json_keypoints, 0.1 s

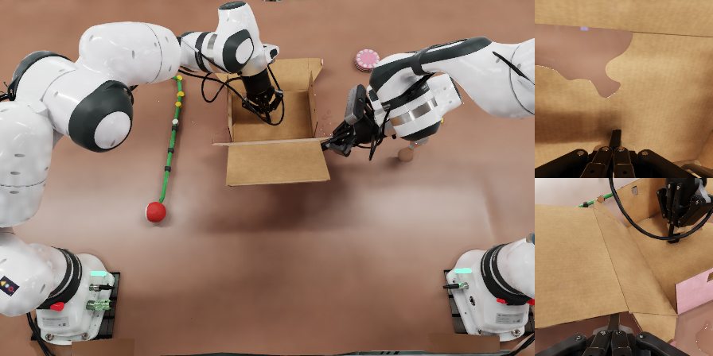R 343 -127 91, -3 73 -69, 92 -24 -30, 0. L 480 25 18, -34 -24 -91, 13 -97 21, 0. Camera -121 20 1020, 37 1 -93, -1 -100 -1
{"right": {"points": [346.8, -214.7, 173.4, 333.6, -125.0, 94.1, 352.4, -129.9, 88.1]}, "left": {"points": [520.7, 53.8, 126.9, 481.1, 14.9, 20.0, 478.4, 34.7, 15.8]}}

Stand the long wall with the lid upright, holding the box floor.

{"right": {"points": [387.5, -204.2, 197.0, 374.4, -112.9, 119.6, 392.9, -117.7, 113.4]}, "left": {"points": [517.6, 48.8, 99.9, 478.0, 10.0, -7.0, 475.3, 29.4, -11.1]}}
